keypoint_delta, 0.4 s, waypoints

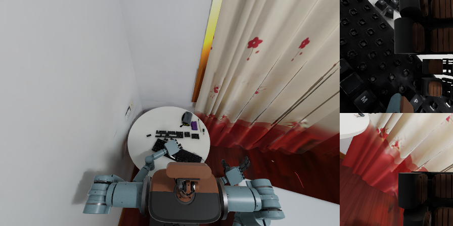R 487 1034 367, 1 62 78, -100 2 -1, 145, tips -79 -43 124, -125 -204 92, -101 -217 86, -14 -82 62, 6 -92 53. L 68 1150 513, -13 96 23, 64 -9 77, 28, tips -72 80 103, -72 116 108, -51 129 109, -12 82 61, 8 92 54. Camera 1176, 1 77 64, 100 -1 0

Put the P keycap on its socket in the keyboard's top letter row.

R500500500495500500504500500t500500500i500500500m500500500 L500490500503500503498501496
